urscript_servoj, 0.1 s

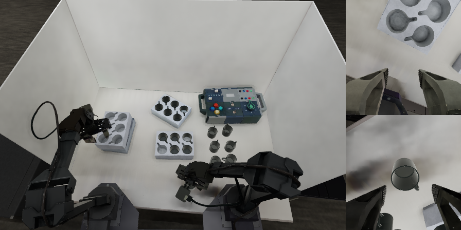R joints 62 -3 57 -2 35 -85, 103 -90 95, 1 3 -100, 51 86 3, 67. L joints 8 -17 33 -1 72 -16, 262 323 242, 1 -1 -100, 39 -92 1, 46. Camera -104 -24 1030, 53 2 -85, 0 -100 -2
servoj([1.0888, -0.0447, 0.9953, -0.0295, 0.6153, -1.4801]) # right
rq_move(2) # right
servoj([0.1425, -0.2951, 0.5824, -0.0158, 1.2572, -0.2770]) # left
rq_move(80) # left

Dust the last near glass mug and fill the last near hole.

servoj([1.0895, -0.0417, 0.9989, -0.0284, 0.6165, -1.4814]) # right
rq_move(0) # right
rq_move(81) # left
